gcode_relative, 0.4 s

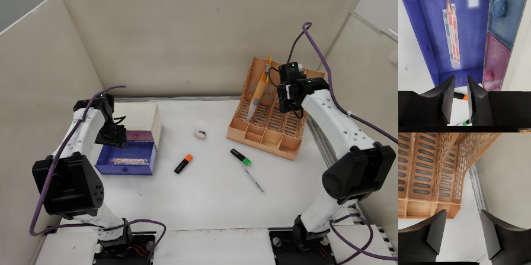R 416 -344 263, 58 -53 -61, -26 -84 48, 54. L 338 346 152, 20 20 -96, 98 -10 18, 21. Camera -124 53 795, 62 -2 -78, -3 -100 0

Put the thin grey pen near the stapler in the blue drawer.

T1 G91 G1 X0.0 Y0.0 Z0.0 A0.0 B0.0 C0.0 S54.6
T2 G91 G1 X8.4 Y-104.0 Z18.8 A-0.8 B-2.4 C-13.4 S21.0
